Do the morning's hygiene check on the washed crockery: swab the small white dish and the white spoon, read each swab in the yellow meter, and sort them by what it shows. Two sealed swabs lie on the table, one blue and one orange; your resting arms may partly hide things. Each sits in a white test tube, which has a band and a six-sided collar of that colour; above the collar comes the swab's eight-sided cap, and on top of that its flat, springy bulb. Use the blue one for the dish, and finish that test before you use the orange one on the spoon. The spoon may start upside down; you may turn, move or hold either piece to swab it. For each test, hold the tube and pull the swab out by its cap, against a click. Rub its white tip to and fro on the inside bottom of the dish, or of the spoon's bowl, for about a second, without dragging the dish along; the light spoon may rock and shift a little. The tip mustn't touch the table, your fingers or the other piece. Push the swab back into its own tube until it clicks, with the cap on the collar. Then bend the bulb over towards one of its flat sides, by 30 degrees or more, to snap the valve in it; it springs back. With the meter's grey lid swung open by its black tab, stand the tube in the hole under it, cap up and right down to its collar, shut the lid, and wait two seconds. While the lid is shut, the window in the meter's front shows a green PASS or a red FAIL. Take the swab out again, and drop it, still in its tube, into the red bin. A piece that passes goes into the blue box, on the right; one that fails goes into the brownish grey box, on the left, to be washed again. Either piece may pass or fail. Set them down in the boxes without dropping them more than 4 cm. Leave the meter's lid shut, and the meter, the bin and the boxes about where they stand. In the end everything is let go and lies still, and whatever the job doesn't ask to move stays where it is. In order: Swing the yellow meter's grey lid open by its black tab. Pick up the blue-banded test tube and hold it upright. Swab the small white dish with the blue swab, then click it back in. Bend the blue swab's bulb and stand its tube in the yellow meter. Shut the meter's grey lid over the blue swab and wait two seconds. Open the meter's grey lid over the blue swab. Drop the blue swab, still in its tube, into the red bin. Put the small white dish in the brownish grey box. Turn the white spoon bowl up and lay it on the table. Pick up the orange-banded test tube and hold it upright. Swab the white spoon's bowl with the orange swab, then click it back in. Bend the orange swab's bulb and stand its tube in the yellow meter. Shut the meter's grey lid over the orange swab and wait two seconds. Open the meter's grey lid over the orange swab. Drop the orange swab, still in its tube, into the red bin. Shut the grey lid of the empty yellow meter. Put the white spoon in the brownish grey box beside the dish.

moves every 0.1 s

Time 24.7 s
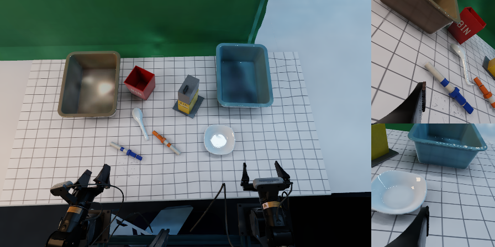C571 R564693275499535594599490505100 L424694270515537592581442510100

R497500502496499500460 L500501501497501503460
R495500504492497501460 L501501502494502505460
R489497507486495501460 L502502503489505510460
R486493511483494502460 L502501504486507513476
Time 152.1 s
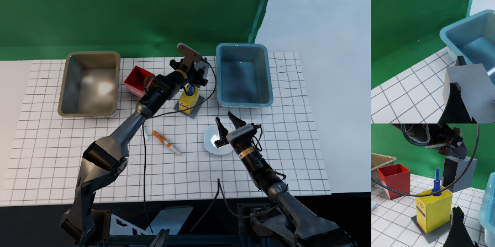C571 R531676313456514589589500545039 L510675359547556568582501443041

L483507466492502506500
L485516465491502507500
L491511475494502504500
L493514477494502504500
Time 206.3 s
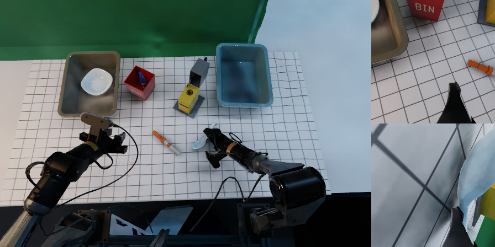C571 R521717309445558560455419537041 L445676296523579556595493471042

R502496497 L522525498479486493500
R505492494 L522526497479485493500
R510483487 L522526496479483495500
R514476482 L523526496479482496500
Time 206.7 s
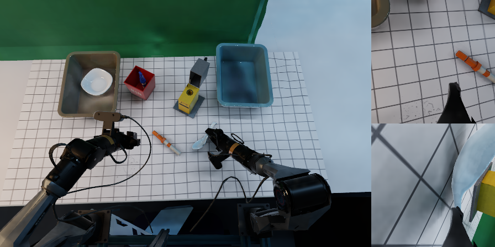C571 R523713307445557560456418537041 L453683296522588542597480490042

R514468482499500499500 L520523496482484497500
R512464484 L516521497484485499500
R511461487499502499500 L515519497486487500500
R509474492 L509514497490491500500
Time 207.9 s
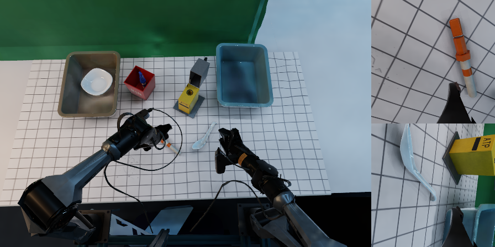C571 R531692301460557572491420559041 L475700297511599511584485552042

R507481502494521514500 L520525494488476507500
R508480502494521515500 L520525495489476507500
R507481502493520515500 L516522495491479507500
R507481502493519515500 L513519495492482506500
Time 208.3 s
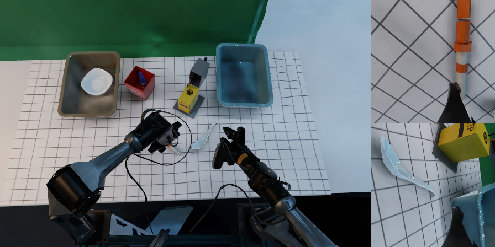C571 R533689301469558575518426565041 L484707297504600503569494572042

R506481501492518515500 L505513495495489505500
R505482500492517515500 L499508496496494504500
R504483499491516515500 L496505496497498503500
R504483499491517515500 L495504496498499503500
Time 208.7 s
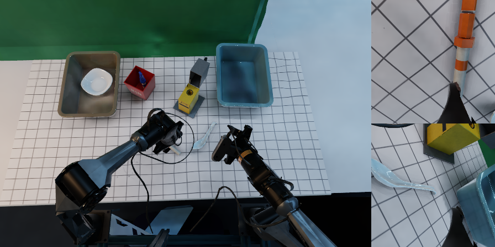C571 R535685301474562574543438566041 L485709297503600502564497577042

R503483498491517515500 L495504496498499503500
R503483498491517516500 L495504496498499503500
R503483498491516516500 L495504496498499503500
R503484498490516516500 L495504496498500503500
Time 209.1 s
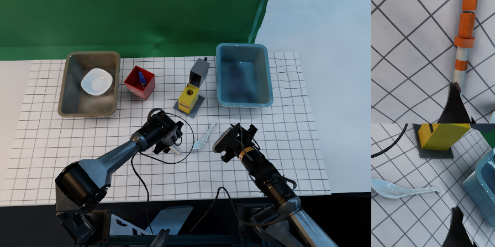C571 R536682301477566571564455562041 L485709297503600502563497577042

R503484498490516516500 L495504496498500503500
R504484498490517516500 L495504496498500503500
R504485498489517516500 L495504496498500503500
R504486497489516515500 L495504496498500503500
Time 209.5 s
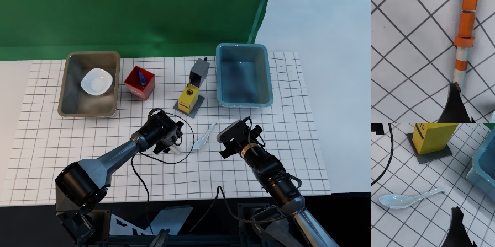C571 R537678301478571567581475553041 L485709296503600502564497577042

R503490498492511510500 L495504496498500503500
R503492498492510510500 L495504497498500503500
R503492498491512511500 L496504498
R502492499493509509500 L498503498
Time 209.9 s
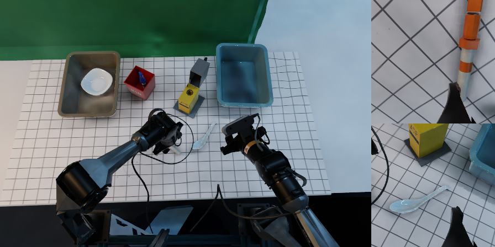C571 R538676300478574563590490543041 L485709296501600500564499577042

R501493499493508508500 L499502499
R501493499493508508500
R501494499495506505500
R501495499497503503500
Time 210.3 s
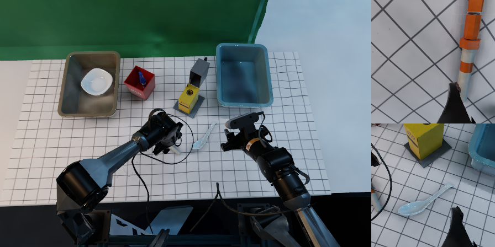C571 R538675300477577560593500536041 L485710296501600500564499577042

R501497499
R500497499
R500497499
R500497499
R500497499
R500497499
R500497499
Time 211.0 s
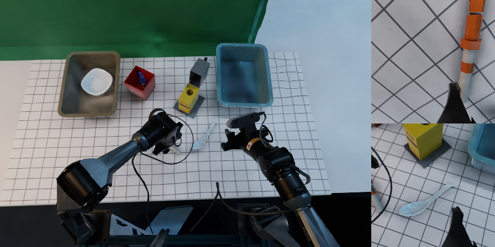C571 R538675300477577560594501534041 L484710296500600500564500577042

R500497499
R500497500
R500497500
hold
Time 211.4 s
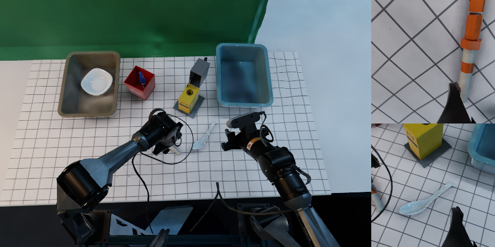C571 R538674300477577559594501535041 L484710296500600500564500577042

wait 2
L500507500
L501514500
L502521500
L503522501
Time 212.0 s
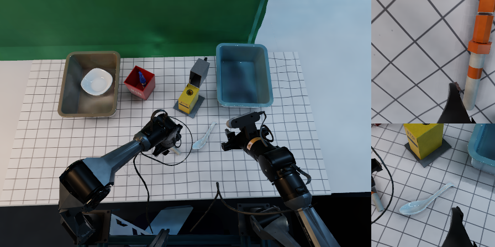C571 R538674300477577559594501535041 L484714295499600498563502577042

L504519502
L504515502501501498500
L504513502
L504510502
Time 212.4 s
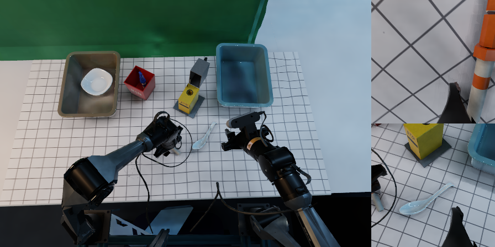C571 R538674300477577559594501535041 L484719295499600498563502577042

L504510501
L503510501
L503510501
L503508501
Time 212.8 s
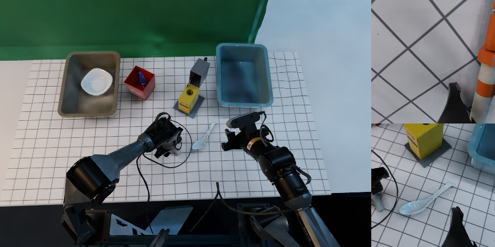C571 R538674300477577559594501535041 L484722295499600498564502577042

L503505501
L503502501
L503501501
L503501501
L503501501
